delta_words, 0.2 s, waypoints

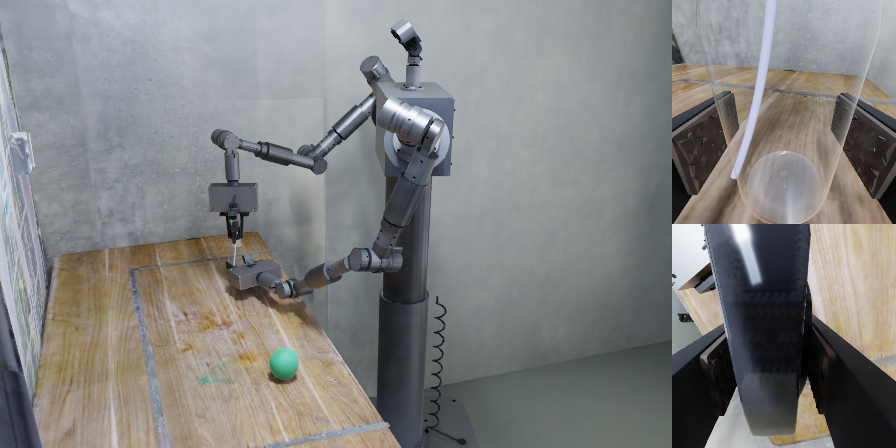R -320 740 1941, 0 100 0, -100 0 -2, 31. L -318 847 1943, -56 8 82, 83 -1 56, 59. Base. Camera 899, 0 34 94, 100 0 0

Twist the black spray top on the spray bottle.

R down 5 tipaway 0 close 11 L right 0 tipaway 0 close 11 B500500500
